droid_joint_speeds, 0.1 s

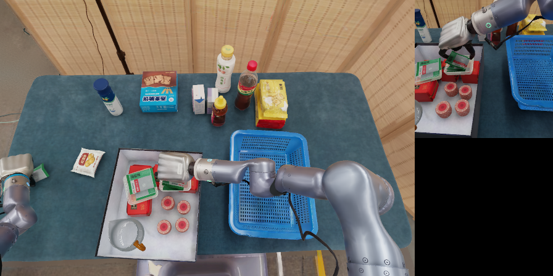R joints 79 -84 9 -72 -110 28 0, 428 33 97, -1 -1 -100, 10 99 -1, 67, tips -22 82 125, -36 137 136, -34 80 85, -48 80 71, -62 79 58. L joints -53 -92 15 -37 3 27 37, 497 535 9, -6 16 -98, 96 29 -1, 48, tips -6 86 125, 8 128 142, 19 78 94, 34 77 79, 51 79 68. Camera 199 -22 831, 41 -7 -91, -12 -99 2

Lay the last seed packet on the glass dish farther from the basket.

[-0.05, 0.28, 0.25, -0.45, 0.32, -0.36, -0.15, 0.27, 0.000, 0.000, 0.000, 0.000, 0.000, 0.000, 0.000, 0.000, 0.000, 0.000, 0.000, 0.000, 0.000, 0.000, 0.000, -0.01, 0.01, 0.01, -0.01, -0.03, -0.01, 0.02, 0.73, -0.003, 0.015, -0.025, 0.000, -0.030, -0.007, 0.000, 0.000, 0.000, 0.000, 0.000, 0.000, 0.000, 0.000, 0.000]
